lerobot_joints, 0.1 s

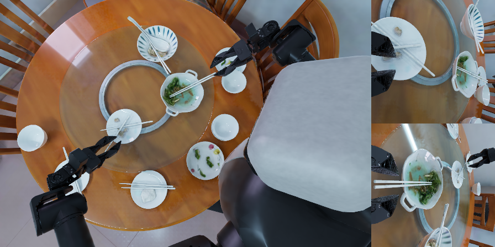R joints 16 -30 -17 -114 -4 17 76, 365 -234 135, 33 78 -53, 92 -39 0, 35. L joints -30 61 -43 -72 25 -17 -68, 442 284 106, 9 -77 -63, -99 -2 -12, 21. Camera 187 120 855, 13 -13 -98, -70 -71 0
{"right_j1.pos": 16.4, "right_j2.pos": -29.9, "right_j3.pos": -16.6, "right_j4.pos": -114.3, "right_j5.pos": -3.7, "right_j6.pos": 17.4, "right_j7.pos": 75.9, "right_grip.pos": 37, "left_j1.pos": -29.6, "left_j2.pos": 60.7, "left_j3.pos": -42.8, "left_j4.pos": -71.9, "left_j5.pos": 24.8, "left_j6.pos": -16.9, "left_j7.pos": -68.4, "left_grip.pos": 23}

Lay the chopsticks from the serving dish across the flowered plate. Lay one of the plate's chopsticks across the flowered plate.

{"right_j1.pos": 14.8, "right_j2.pos": -30.3, "right_j3.pos": -14.3, "right_j4.pos": -111.9, "right_j5.pos": -3.2, "right_j6.pos": 15.4, "right_j7.pos": 76.3, "right_grip.pos": 37, "left_j1.pos": -30.9, "left_j2.pos": 61.2, "left_j3.pos": -41.8, "left_j4.pos": -70.0, "left_j5.pos": 28.5, "left_j6.pos": -7.8, "left_j7.pos": -67.8, "left_grip.pos": 24}
